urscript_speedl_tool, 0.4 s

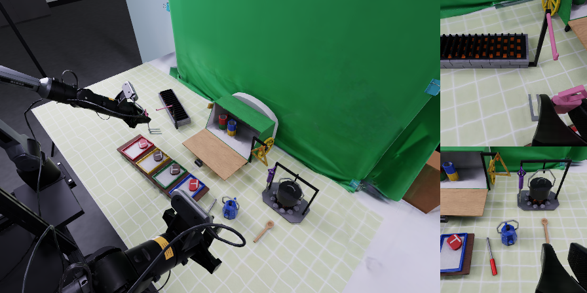R -13 481 200, 59 56 58, 70 -1 -71, 20. L -272 577 649, 64 67 37, 46 4 -88, 23. Camera 698, 0 75 66, 100 0 0

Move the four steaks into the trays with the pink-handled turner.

speedl(in_tool([0.000, 0.000, 0.000, 0.00, 0.00, 0.00]), a=5) # right
rq_move(203) # right
speedl(in_tool([0.000, 0.001, 0.029, -0.05, 0.03, -0.04]), a=5) # left
rq_move(255) # left
